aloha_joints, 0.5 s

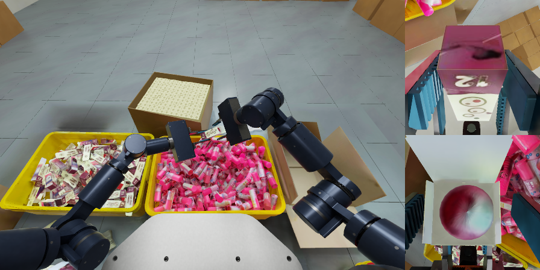R joints 148 -109 52 57 28 -80 -67, 623 -64 412, 32 41 -85, -84 -30 -46, 57. L joints -106 -108 113 -71 -50 40 -89, 624 -14 381, 44 -85 -28, 85 30 44, 35. Torso joints 95. Base. Camera 154 0 989, 62 0 -79, 0 -100 0
[-1.854, -1.893, 1.973, -1.239, -0.869, 0.702, -1.550, 0.38, 2.576, -1.898, 0.906, 0.992, 0.481, -1.402, -1.178, 0.62, 0.095, 0.000, 0.000, 0.000]

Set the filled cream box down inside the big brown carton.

[-1.854, -1.893, 1.973, -1.239, -0.869, 0.702, -1.550, 0.31, 2.576, -1.898, 0.906, 0.992, 0.481, -1.402, -1.178, 0.48, 0.095, 0.000, 0.000, 0.000]
